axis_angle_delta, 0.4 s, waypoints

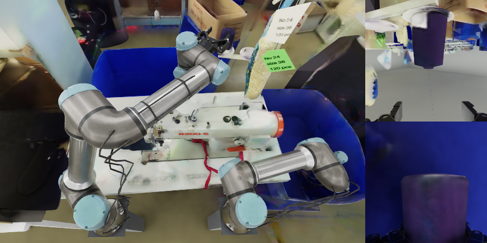R 350 -989 50, 9 11 -99, 75 65 14, 74. L 725 -218 919, 81 -58 9, 58 81 -1, 87. Camera -82 -25 1459, 52 -2 -86, -1 -100 2

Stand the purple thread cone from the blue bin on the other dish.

right position: 6.3 3.6 15.8; rotation: 0.29 -0.56 0.77 12.9; gripper: 3.3
left position: 0.0 0.0 0.0; rotation: 0.17 0.71 -0.68 0.1; gripper: 8.8
